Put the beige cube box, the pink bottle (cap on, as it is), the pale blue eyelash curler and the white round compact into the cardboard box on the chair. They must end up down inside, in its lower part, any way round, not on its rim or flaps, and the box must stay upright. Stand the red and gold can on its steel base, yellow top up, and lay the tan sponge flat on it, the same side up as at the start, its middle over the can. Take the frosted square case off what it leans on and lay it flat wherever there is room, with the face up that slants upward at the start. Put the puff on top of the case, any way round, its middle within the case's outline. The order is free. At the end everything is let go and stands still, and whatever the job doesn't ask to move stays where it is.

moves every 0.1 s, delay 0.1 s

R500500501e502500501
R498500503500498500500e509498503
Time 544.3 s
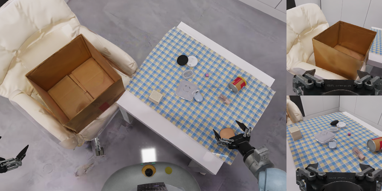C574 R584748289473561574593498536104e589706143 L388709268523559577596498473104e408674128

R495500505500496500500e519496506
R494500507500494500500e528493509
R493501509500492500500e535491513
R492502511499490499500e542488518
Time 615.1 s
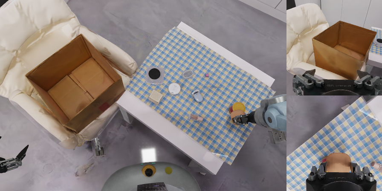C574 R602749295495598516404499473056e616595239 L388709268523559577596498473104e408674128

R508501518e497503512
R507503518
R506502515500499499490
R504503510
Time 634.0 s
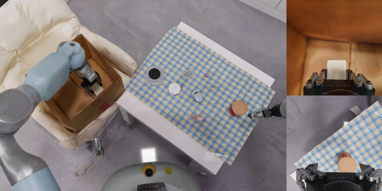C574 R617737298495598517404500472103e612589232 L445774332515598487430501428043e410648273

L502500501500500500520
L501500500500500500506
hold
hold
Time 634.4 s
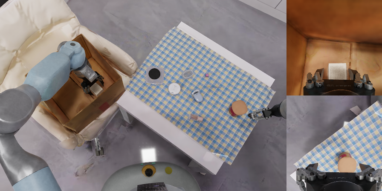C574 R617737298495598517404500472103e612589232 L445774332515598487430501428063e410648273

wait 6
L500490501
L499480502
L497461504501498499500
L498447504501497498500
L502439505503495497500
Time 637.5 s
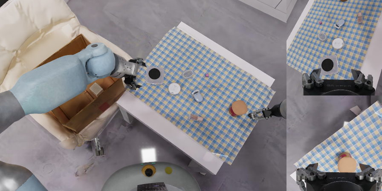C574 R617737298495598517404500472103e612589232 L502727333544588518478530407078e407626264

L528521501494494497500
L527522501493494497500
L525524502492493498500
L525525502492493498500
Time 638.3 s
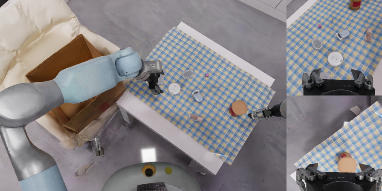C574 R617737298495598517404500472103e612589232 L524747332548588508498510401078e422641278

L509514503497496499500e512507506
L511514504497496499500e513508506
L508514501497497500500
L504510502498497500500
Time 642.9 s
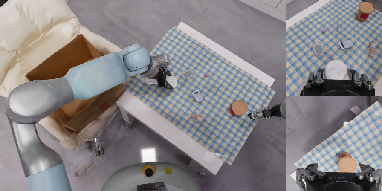C574 R617737298495598517404500472103e612589232 L531745334549587505510500401058e427644280

hold
hold
hold
L493493500
L487487499
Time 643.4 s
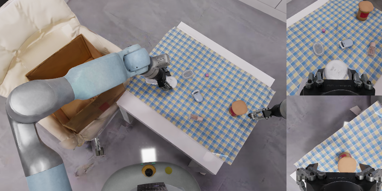C574 R617737298495598517404500472103e612589232 L531745333549587505510500401058e427642280

L473475498500501502490
L464468495e482464483
L461466497501500502490e482460480
L460470496500501503490
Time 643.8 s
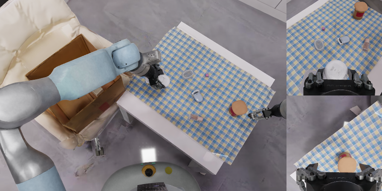C574 R617737298495598517404500472103e612589232 L520735332548588505509500400058e421633275

L463474494499501503490
L465476497500501502490
L467480496500501502490e490475482
L468482496499501502490e494475482
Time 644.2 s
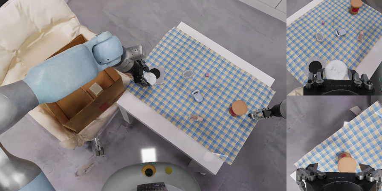C574 R617737298495598517404500472103e612589232 L506725329545589503507500400058e414623267

L467483496499501503490
L467484498500500503490
L468486496500501502490
L467487495500501502490
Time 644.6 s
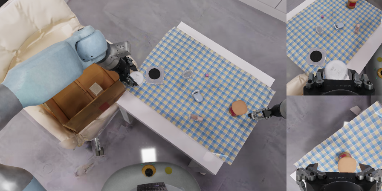C574 R617737298495598517404500472103e612589232 L493718328542591501505499400058e410615261

L466489496499501502490e492487484
L467489496499501502490e493488485
L464492498500500503490
L464493498
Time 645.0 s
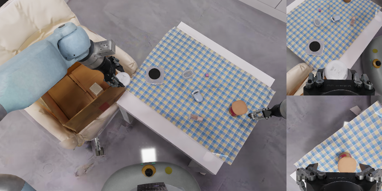C574 R617737298495598517404500472103e612589232 L480714325539592499503498400058e406611254

L465496496500501502490
L465498495
L465501496500501502490
L464504496500500502490
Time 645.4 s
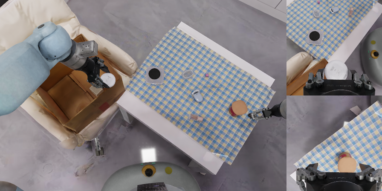C574 R617737298495598517404500472103e612589232 L465713323536593499501498400058e401611249

L466507496500500502490
L466509496500500502490
L468513496500501502490
L468515496500501502490
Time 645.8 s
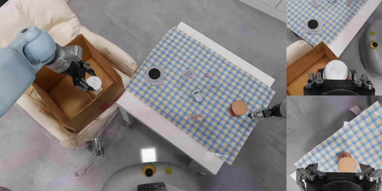C574 R617737298495598517404500472103e612589232 L452716321533594498500498400058e396612245

L470520496500500502490
L472523496500500502490
L475526496500501502490
L477528497
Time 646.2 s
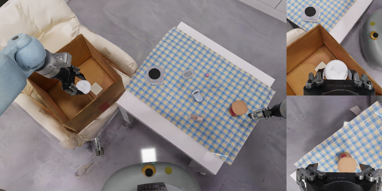C574 R617737298495598517404500472103e612589232 L441724320530595498498499400058e393615243

L480530497500500502490
L481531497
L485532497500501502490
L484534497
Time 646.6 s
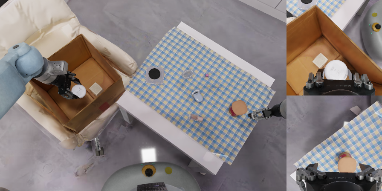C574 R617737298495598517404500472103e612589232 L433736319528596499497500400058e391620244

L488534497500501502490
L488535498
L491535498500501502490
L492536498500501503490
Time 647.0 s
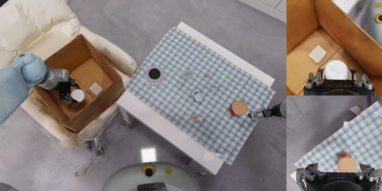C574 R617737298495598517404500472103e612589232 L429750318525597499495500400058e391625248

L495536498
L495535498500501502490
L495522498
L497518499
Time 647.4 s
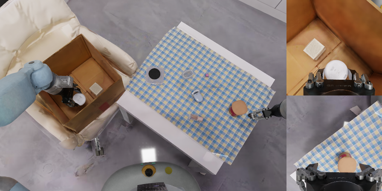C574 R617737298495598517404500472103e612589232 L427763317523597499494501400058e392631252

L497519501500500502490
L498517499
L499511500
L498509501
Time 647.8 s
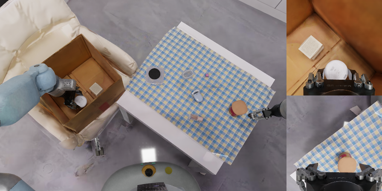C574 R617737298495598517404500472103e612589232 L427769317521598499493500400058e393634255

L499510501501501501490
L499510501
L500509500
L499508500
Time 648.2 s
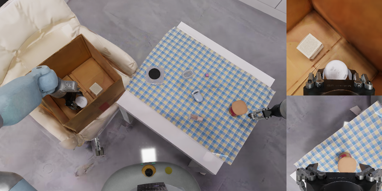C574 R617737298495598517404500472103e612589232 L427773317520598499493501400058e394635256

L500506501
L500504501
L500504502
L500504502
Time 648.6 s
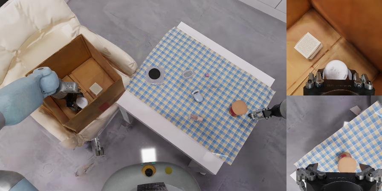C574 R617737298495598517404500472103e612589232 L427775317520598499493501400058e394637257

L500505501
L500505501
L500503501500500500522
L500501502500500500522
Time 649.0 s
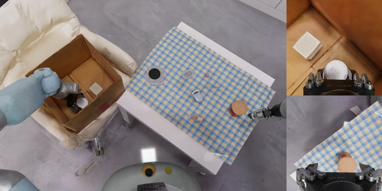C574 R617737298495598517404500472103e612589232 L427777317520598499493501400058e394638258

L500500502500500500518
L500500501500500500506
hold
hold
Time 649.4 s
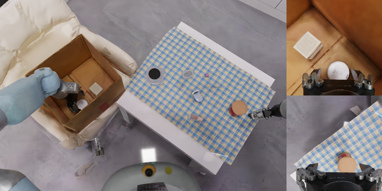C574 R617737298495598517404500472103e612589232 L427777317520598499493501400078e394638258

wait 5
L498490500
L497481500
L499462501500500499496
L501449499
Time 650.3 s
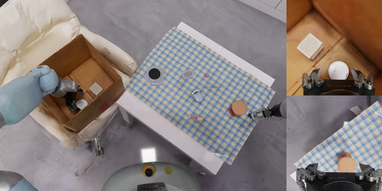C574 R617737298495598517404500472103e612589232 L427771317521598499492500400078e394635256

L505441501499501498488
L508441500499501498490
L511442501499501498485
L515442500499501498489
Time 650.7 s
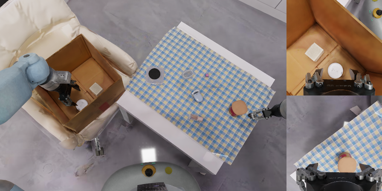C574 R617737298495598517404500472103e612589232 L429749317523597496491498400065e392624249

L519444499499501498488
L524445498498501498492
L530449498498501499500
L534453498498501499500
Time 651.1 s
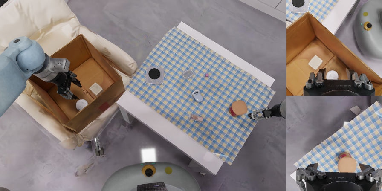C574 R617737298495598517404500472103e612589232 L437726315526596492490494401052e394615244

L536463496498502498500
L535471496498502498500
L534480494e517485505
L533484495498501499500e518486506
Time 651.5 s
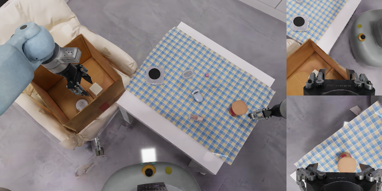C574 R617737298495598517404500472103e612589232 L452712314528595488488491401051e400608245

L532489494497501499500
L532493495498501498500
L534496496498501498500
L535500494
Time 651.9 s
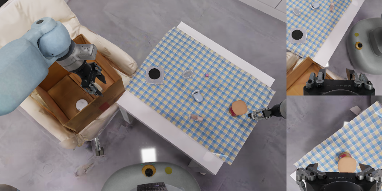C574 R617737298495598517404500472103e612589232 L465707312531594485487488402051e406605248

L535503494499501498500
L535504493498501498500
L534507494498501498500e516499513
L534509494499501498500
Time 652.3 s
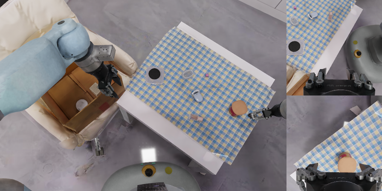C574 R617737298495598517404500472103e612589232 L480708310533593483486487402051e411604252

L532511494499501498500
L533512493499501498500
L533514493499501497500
L532515493500501497500
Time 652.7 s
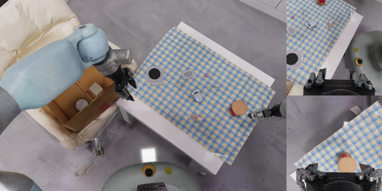C574 R617737298495598517404500472103e612589232 L494712309536591482484487402051e417605258

L531516493500501498500
L531516493500502498500
L530518493500501497500
L530519493500501497500
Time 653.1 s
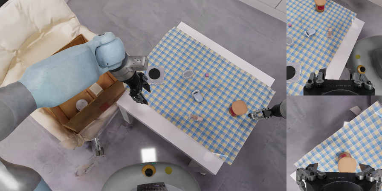C574 R617737298495598517404500472103e612589232 L507718307540590482482488402051e421609263

L529520493501501497500
L529520493501501497500
L528521492501501497500e505522516
L529522493501501497500e505525516
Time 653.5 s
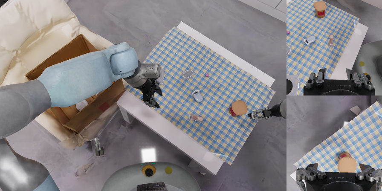C574 R617737298495598517404500472103e612589232 L519726306543589484481491402051e425614269

L529522492500501497500
L527523494501502497500
L526523496502501497500
L525524496502501497500e506528514
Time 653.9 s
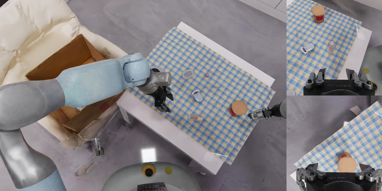C574 R617737298495598517404500472103e612589232 L530735303547587484479494402051e429623275

L526524494501501497500e504532514
L526525495501500497500
L525525495502501497500
L523525496501501497500
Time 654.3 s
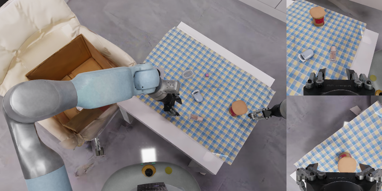C574 R617737298495598517404500472103e612589232 L541745302551585486478498403051e432634280

L513516498e501526506
L511514499501500499500e497527505
L513513499501500497500
L510512497
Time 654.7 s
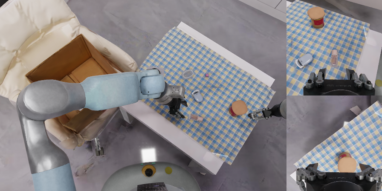C574 R617737298495598517404500472103e612589232 L547752301553584487477500403051e434643283

L506509499
L505507501e499517502
L506508500e497521501
L507507499499500499500
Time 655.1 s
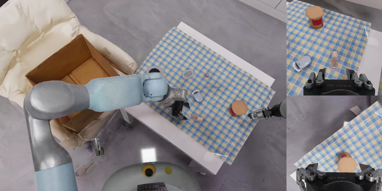C574 R617737298495598517404500472103e612589232 L550756300554583487476500403051e435649284

L505507500
L504506500501500499500
L503505500e497512500
L501503499e496512499
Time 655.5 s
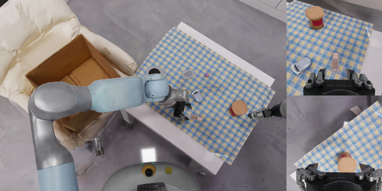C574 R617737298495598517404500472103e612589232 L552758300555583487476501403051e435653284

L502503498
L502504500
L502505501
L502504501
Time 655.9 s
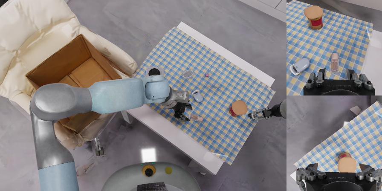C574 R617737298495598517404500472103e612589232 L553760299555582487476501403051e435657284

L500503501e497509499
Le496508499
hold
hold
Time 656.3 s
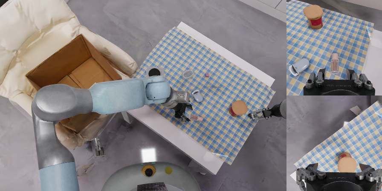C574 R617737298495598517404500472103e612589232 L554760299555583487476501403051e435659284

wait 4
L503502500500501499500
L505504500
L510511498
L514517497500502500500
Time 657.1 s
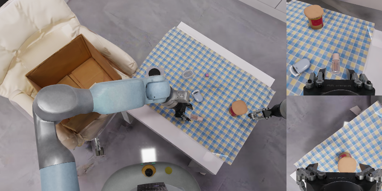C574 R617737298495598517404500472103e612589232 L555762300555582487475501403051e436660284

L514519496
L511518497e512518501
L507512498e506515500
L506506498
